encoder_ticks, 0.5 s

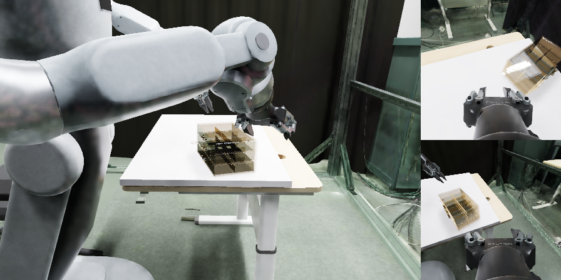R joints -35 42 -6 111 30 -40 -37, 456 -25 202, 32 71 -62, 92 -40 1, 75. L joints 147 -23 -92 -102 -57 22 35, 319 495 145, 49 -30 -82, -41 -91 9, 45. Camera 329 -678 403, 0 95 -31, 100 1 1
1651,2530,1980,3310,2387,1589,1630,75,3716,1789,1004,892,1398,2302,2447,45

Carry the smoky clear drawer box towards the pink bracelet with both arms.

1823,2638,1777,3071,2327,1835,1396,72,3702,1830,1084,866,1322,2291,2362,15
